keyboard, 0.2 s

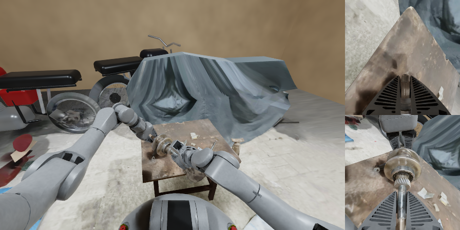R 17 566 552, -31 62 72, 61 -45 65, 24. L -113 578 691, 33 83 45, 58 -55 60, 24. Base. Camera 628, 0 50 86, 100 0 0

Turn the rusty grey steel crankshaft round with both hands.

R> d10 w9 k1 q5 l2 x10 L> a4 s6 k2 q5 l3 x10
